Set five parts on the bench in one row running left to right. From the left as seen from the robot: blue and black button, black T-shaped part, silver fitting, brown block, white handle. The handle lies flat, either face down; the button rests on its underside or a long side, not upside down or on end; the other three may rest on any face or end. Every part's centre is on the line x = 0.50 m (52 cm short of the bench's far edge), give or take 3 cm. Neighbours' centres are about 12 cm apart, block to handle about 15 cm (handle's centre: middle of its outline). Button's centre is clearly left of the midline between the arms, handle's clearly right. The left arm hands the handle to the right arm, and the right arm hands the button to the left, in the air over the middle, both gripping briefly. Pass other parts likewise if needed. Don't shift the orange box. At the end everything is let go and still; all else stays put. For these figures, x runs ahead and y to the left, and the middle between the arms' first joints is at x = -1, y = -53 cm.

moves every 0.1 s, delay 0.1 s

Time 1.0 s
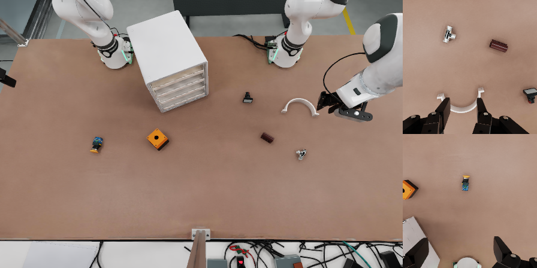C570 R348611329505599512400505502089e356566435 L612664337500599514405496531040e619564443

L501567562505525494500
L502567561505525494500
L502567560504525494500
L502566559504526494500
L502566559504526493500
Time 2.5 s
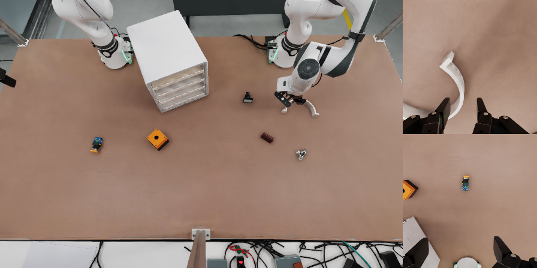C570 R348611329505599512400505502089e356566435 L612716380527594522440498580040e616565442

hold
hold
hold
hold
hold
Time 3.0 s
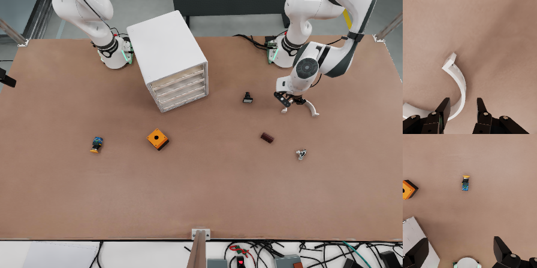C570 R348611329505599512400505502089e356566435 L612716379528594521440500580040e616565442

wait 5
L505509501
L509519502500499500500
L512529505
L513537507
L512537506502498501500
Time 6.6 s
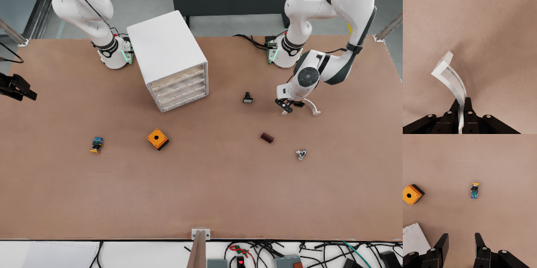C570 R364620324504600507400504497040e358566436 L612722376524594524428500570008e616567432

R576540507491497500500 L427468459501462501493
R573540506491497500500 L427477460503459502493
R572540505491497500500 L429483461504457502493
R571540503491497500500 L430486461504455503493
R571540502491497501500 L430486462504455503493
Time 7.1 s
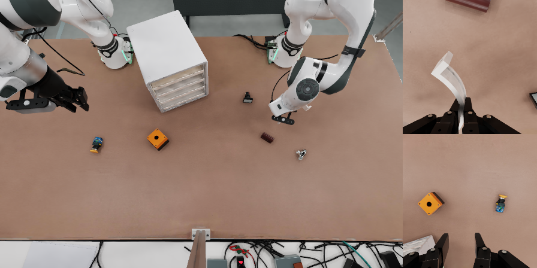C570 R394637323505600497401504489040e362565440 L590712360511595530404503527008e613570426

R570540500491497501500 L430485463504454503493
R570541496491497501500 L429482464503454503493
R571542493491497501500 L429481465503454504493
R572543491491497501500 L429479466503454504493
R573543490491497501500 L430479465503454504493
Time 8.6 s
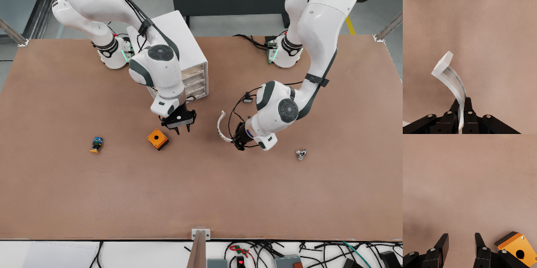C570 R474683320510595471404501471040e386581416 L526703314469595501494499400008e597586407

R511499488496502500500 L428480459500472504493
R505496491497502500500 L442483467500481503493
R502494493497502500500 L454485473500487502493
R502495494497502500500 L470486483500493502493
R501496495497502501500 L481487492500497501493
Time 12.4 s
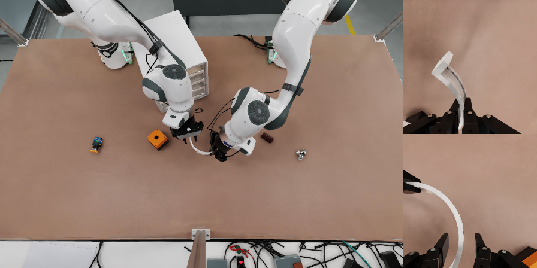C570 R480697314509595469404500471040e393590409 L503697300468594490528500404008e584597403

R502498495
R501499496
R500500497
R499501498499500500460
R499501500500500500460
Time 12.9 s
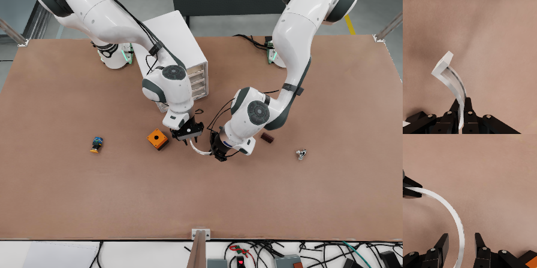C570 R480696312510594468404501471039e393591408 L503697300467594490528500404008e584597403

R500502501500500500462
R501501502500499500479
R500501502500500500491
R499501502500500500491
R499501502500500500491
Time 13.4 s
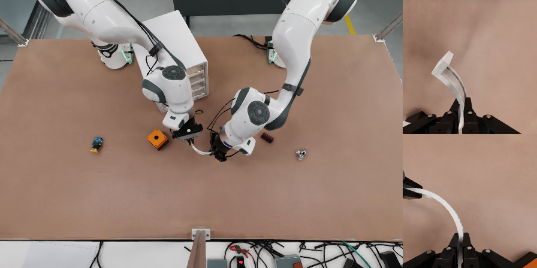C570 R480697312511594467404501471008e393591408 L503697300467594490527499404008e584597403

hold
hold
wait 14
L500500500500500500534
L501500500500500500534
L501500500500500500534
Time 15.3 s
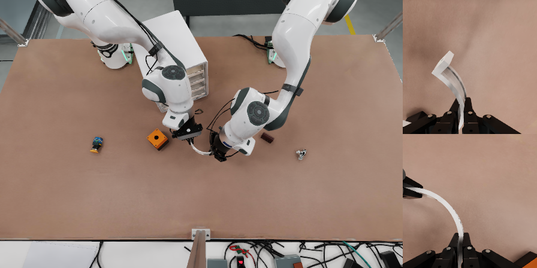C570 R480697313511594467405501470008e393591408 L503697300467594490528500404014e584597403

R500497498 L502503501500501500522
R498498492500495499492 L506495504501501499510
R496500488500490499492 L510485505
R492507483500477499492 L522477507501502499500
R488514481500466499492 L534470509501504498500
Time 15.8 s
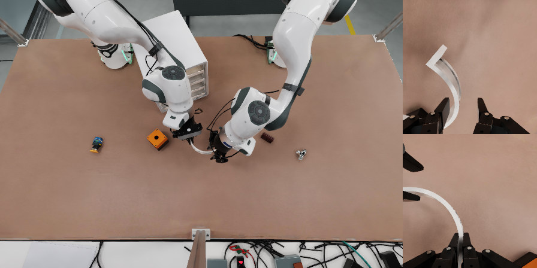C570 R479698313511594468406499465008e392591408 L503694299467594490528500404042e585597403

R488520482502457498492 L558479511501509496540
R489524484503453497492 L578492514502513495540
R492524488503451497492 L594507517502518493540
R494523490503450496492 L600517518502521492531
R497520496503450495492 L599521520501523491519
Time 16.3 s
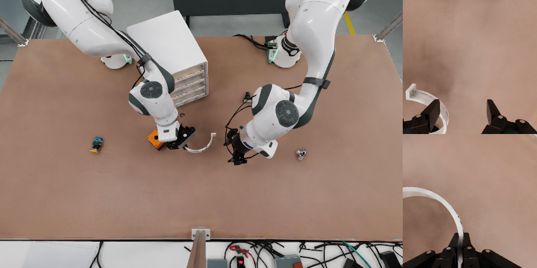C570 R472704308522595478438497422008e382594400 L524690298470595494518500402074e593590404

R498518499503450495492 L596522520501525490507
R499514503503450495492 L594523520500527489500
R500511505503450495492 L594523519500528488500
R501510507504450494492 L593523518499529489500
R501509508504450494492 L594523518498529489500
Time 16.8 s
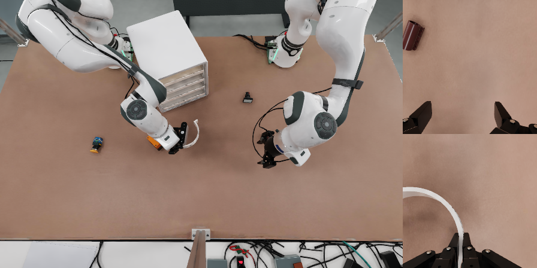C570 R467712312529596498498498400008e372601391 L558699300480598502489500401087e603586404

R501512507504451494492 L594522518498529489500
R500514506504451494492 L594522517497528489500
R500518502503455494492 L592522515496526490500
R500521498503460494492 L592522514495525491500
R501523493502472494492 L585521515495522493500
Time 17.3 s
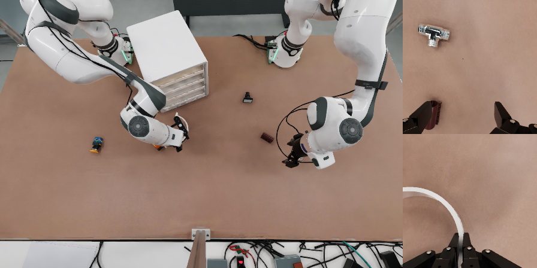C570 R465718320523595519557503418008e369610386 L593709302493600504459501409087e610585403

R503525490502482495492 L578519515496519494500
R505522488501491495492 L560513514497514496500
R505519488501495496492 L545508513498511496500
R503514488501498496492 L525503510498508497500
R502510487500498497492 L512499509498507497500
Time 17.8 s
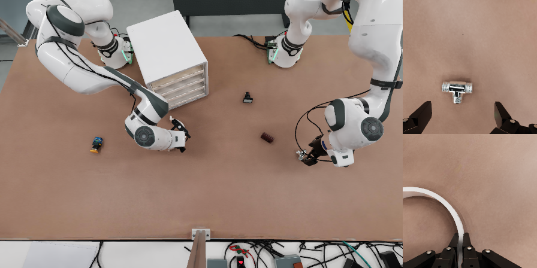C570 R465726321521595525572503430008e370618383 L618716303498600502445500416087e617585403

R501507486500499497492 L504498508499506498500
R501505486500499497492 L503497508499505498500
R501505486500499497492 L502497509499505498500
R501505487500499497492 L502497509499505498500
R501505487500499497526 L502497508499504498500
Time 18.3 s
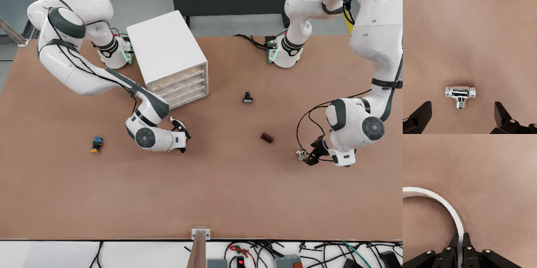C570 R466728321521594525572503431008e370619382 L620716304499600501443500418087e617585403

R501505487500499497526 L501497507
R501505487500499497526 L501498504
R501505487500499497514 L501499502
R501504488
R501502491 L501501498
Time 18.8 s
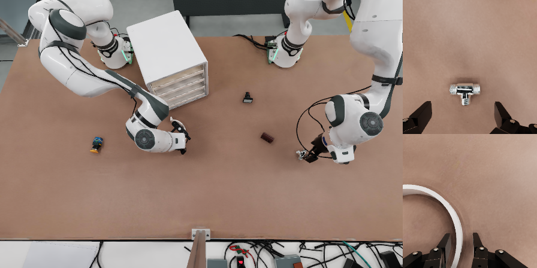C570 R466729319522594525573502431034e370621382 L620715306500600500440500420087e617583405

R501500495 L501502498
R502497499 L501502498
R502496502 L501502498
R501496503 L500502498
R500497503 L500502498
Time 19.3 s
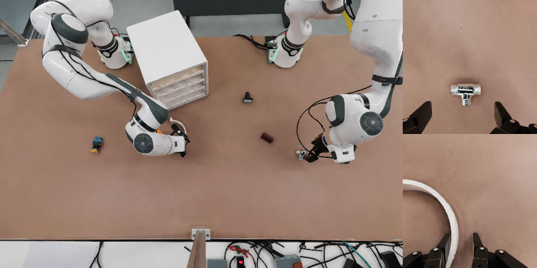C570 R466730317523594526573501431034e370623381 L620715306500600500440500420087e617583405

R498499502 L500502498
R497499501 L500502498
R497500501 L500502498
R497500501 L500502498
R497500501 L500501498
R497500501 L500501498
R497500501 L500500497
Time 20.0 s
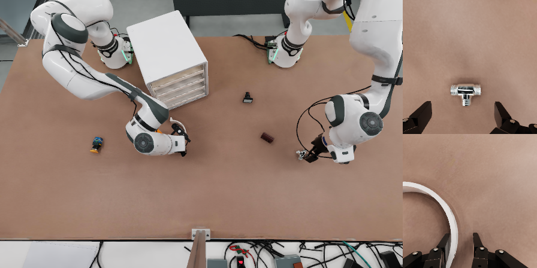C570 R467729318524594526573501432034e371623381 L620716306500600500440500420087e617583405

R497500501 L500500497
R497500501 L500500498
R497499501
R498499501
R499499501
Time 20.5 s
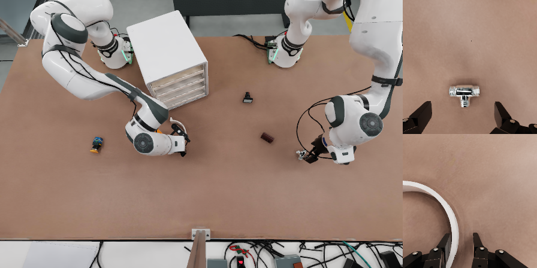C570 R466730318523594526573501431034e370623381 L620716305500600500440500420087e617584404

hold
hold
hold
hold
hold
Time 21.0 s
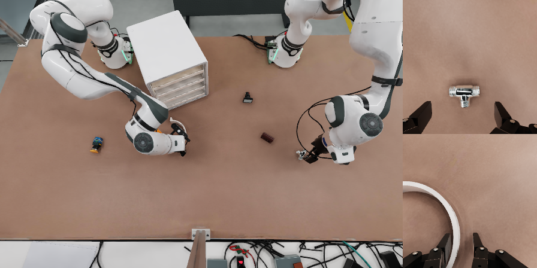C570 R466729318523594526573501432034e370623381 L620716305500600500440500420087e617584404

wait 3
R498491497 L500507502
R496481494 L501514502501499501500
R489461489499503501535 L501526503500498501500
R483444486499506501535 L501536502
R467441488498515503533 L500537500
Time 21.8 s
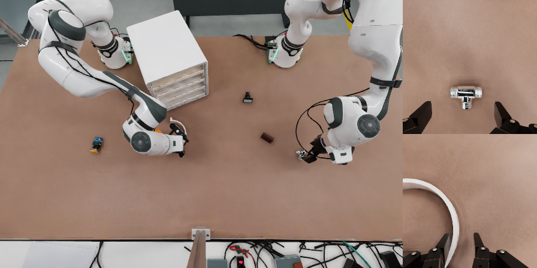C570 R464724315523595523572500430043e369619382 L620719306501600501440501420087e617585403

R454445492498523505519 L499535499
R440460499497532507506 L498527499499497501500
R434473502496537508500 L497519498499497502500
R432486505497541510500 L497510496499498502500
R432492506497543512500 L496504495498498502500
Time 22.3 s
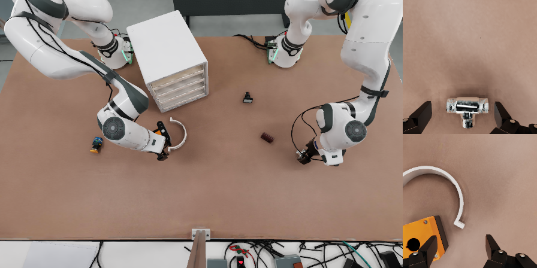C570 R445708308519598510544500410070e360602389 L621731307502600502441503420087e617590398

R436494506498545513500 L496501495498498502500
R441493504499545513500 L496500496498498502500
R446493502500546513500 L496500497498498502500
R449494499501546513500 L496501498498498502500
R453496499503546512500 L496501499499498502460
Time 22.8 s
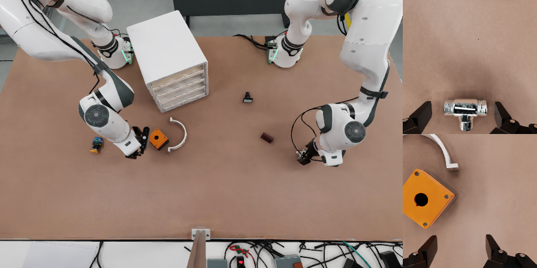C570 R417709309502600501486502401070e358589399 L621731306502600501441502419087e616591398

R454498500505545512500 L497501500499499502460
R455499500507545511500 L498501501500499501460
R456499498509545510500 L499501501500500501460
R458500495511545508500 L500501502500500501460
R459502493512545506500 L500501502500500501460
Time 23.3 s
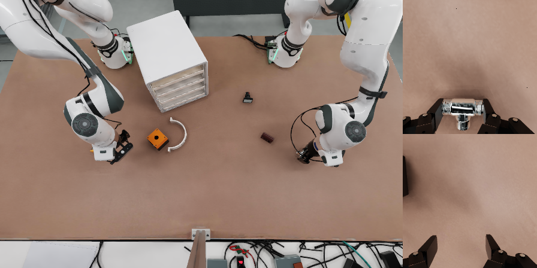C570 R392710311486598511432499426070e359587400 L620731306500600500442500419057e616591397

R460506491513545504500 L500501502500500501460
R459512489513544503500 L500501502
R457515488514543501500 L500501502
R455516487514542499500 L500501502
R456515487512537496500 L500501502
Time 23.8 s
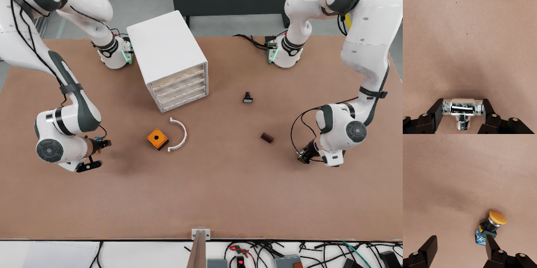C570 R368711312488594533403497476070e355593395 L620731305500600500443500418057e617591397

R459514486511532495500 L500501502
R472512486508523494500 L500501502
R485509486505516495500 L500501502
R502506486503509495500 L500501502
R514504487502504495500 L500501502
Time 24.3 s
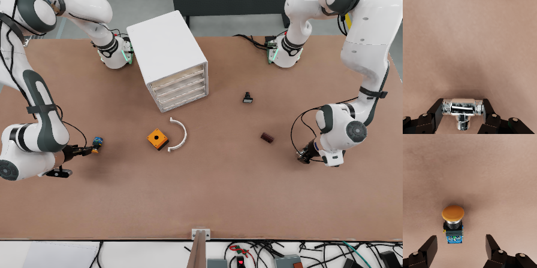C570 R347714312502590544401497511070e347602390 L620731305500600500443500418057e617591397

R520502488501502495500 L500501502
R520501489501501495500 L500501502
R520502490500500496500 L500501502
R520502490500500496500 L500501502
R516502490500499497500 L500501502
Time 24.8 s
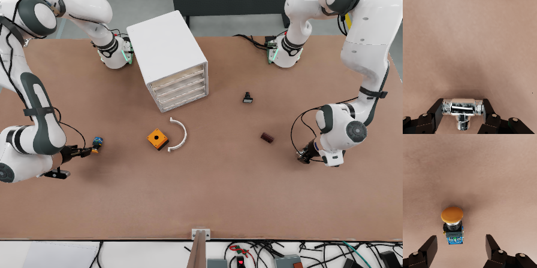C570 R348715311505589545401498514070e346604388 L620731305500600500443500418057e617591397

R510500490 L500501502
R503498491 L500501502
R498497493 L500501502
R496497497 L500501502
R496497500 L500501502
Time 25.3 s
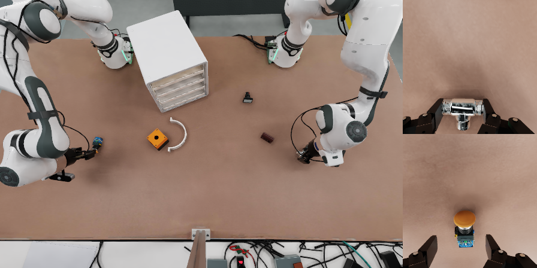C570 R352716309507589545401500514070e348607387 L620731305500600500443500418057e617591397

R498499502 L500501502
R499499502 L500501502
R500499502 L500501502
R500499502 L500501502
R500499502 L500501502
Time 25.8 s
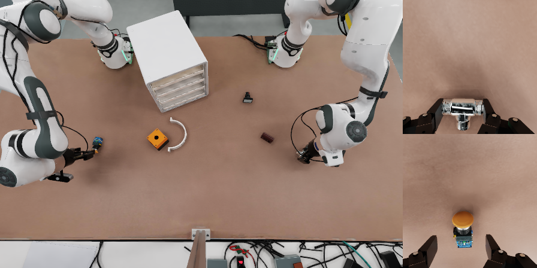C570 R351715308507589545401500514070e347607387 L620731305500600500443500418057e617591397

R500499502 L500501502
R500499502 L500501502
R500499502 L500501502
R500499502 L500501502
R500499502 L500501502
R500499502 L500501502
R500499502 L500501502
L500501502
L500501502
L500501502
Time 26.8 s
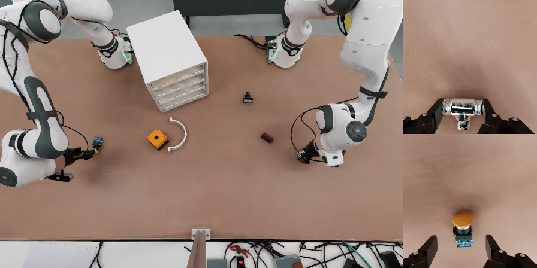C570 R352715309507589545401501513070e347607387 L620731305500600500443500418057e617591397

L500501502
L500501502
L500490502
L500480502
L488468505
L477456509
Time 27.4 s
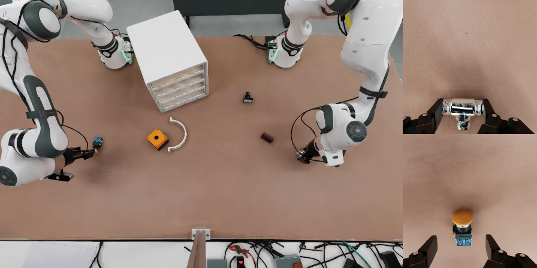C570 R351715309506589546401500513070e347607387 L620730305499600500443499418057e617590398

L453455518
L434458527
L420469533502501498490
L416478536502502497490
L418485536502502497490
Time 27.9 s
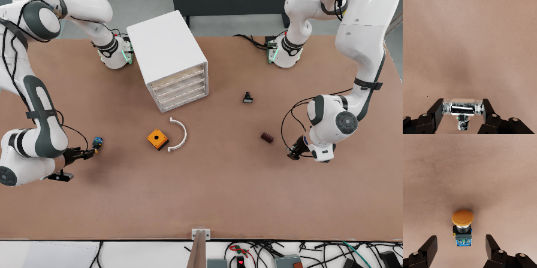C570 R351715309506589545401501513070e347607387 L599719308497600499443497418057e612584405

L422489534502502496490
L426490532501501496490
L427491530501501496490
L427491529501502496490
L427493527500502496490
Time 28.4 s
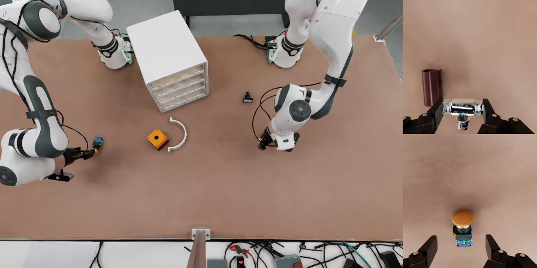C570 R351715309506589545401501513070e347607387 L565719320496600500442498418057e601583409

L427496524500502496490
L426500520500501495490
L435509515500501495490
L444516510500501495490
L466524502500501495490
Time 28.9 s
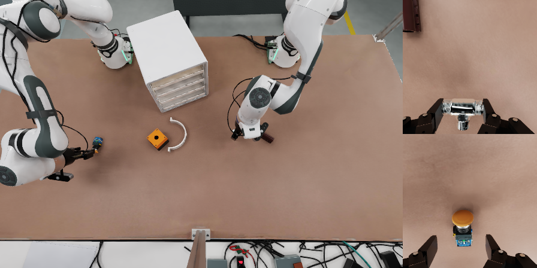C570 R351715309506589545401501513070e347607387 L535719331496600500442498419057e592585411

L485528496500501495490
L498525491499501496490
L504520489498501496490
L504513489498501497490
L504507490498501497490
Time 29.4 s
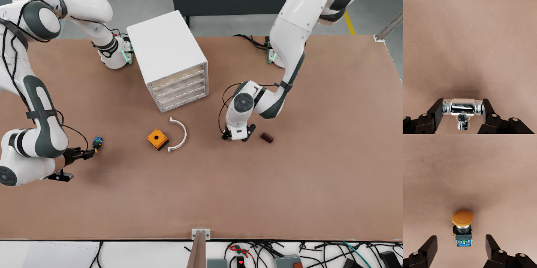C570 R351715309506589545401501513070e347607387 L527729334497600502441500419057e585591408

L504502490498501497490
L504500490497501497490
L504500491497501497490
L504501491498501497490
L504500491498501497527
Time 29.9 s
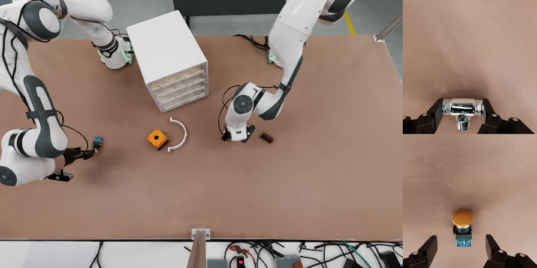C570 R351715309506589545401501513070e347607387 L527731333497600502442500419057e585592407

L504500492498501497527
L504500492498501497527
L504501492498501497520
L504500493498501497508
L503500495
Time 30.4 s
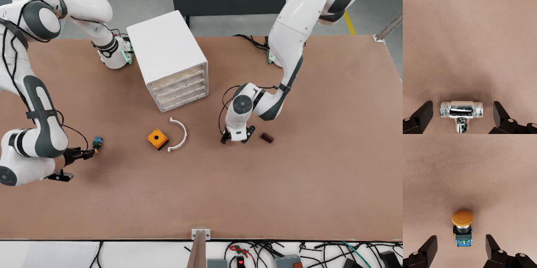C570 R351715309506589545401501513070e347607387 L528731332498600501441500419084e585592407

L501500498
hold
hold
L500499502
L501499502
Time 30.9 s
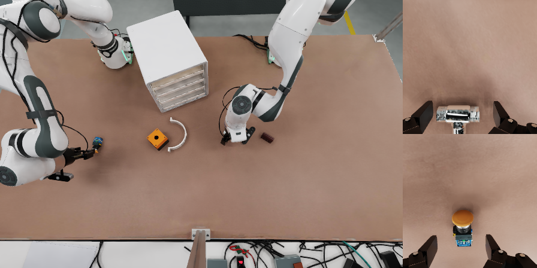C570 R351715309506589545401501513070e347607387 L528731331499600500441499419084e584593406

L501499502
hold
hold
hold
hold
